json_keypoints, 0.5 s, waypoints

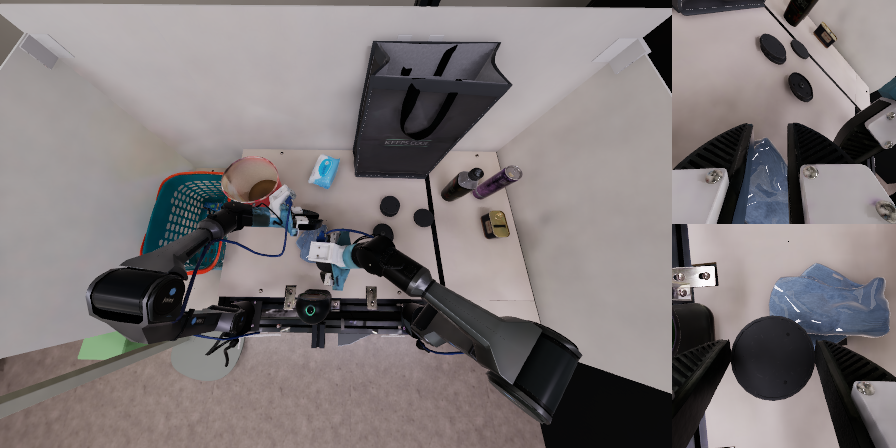R 168 4 95, 2 46 -89, 99 -12 -4, 73. L 297 40 100, 10 -88 -46, -72 -38 58, 27. Camera 110 -25 690, 28 0 -96, 1 -100 0
{"right": {"points": [165.5, -50.9, 202.0, 121.8, 9.6, 97.1, 214.5, -1.3, 93.7]}, "left": {"points": [284.6, 145.8, 154.7, 280.2, 30.7, 113.5, 313.8, 48.8, 86.2]}}

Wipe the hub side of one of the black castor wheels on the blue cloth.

{"right": {"points": [165.5, -49.7, 205.7, 131.0, 10.3, 100.8, 205.5, 1.9, 98.3]}, "left": {"points": [283.9, 145.0, 153.1, 278.6, 29.9, 112.7, 311.4, 46.9, 85.8]}}
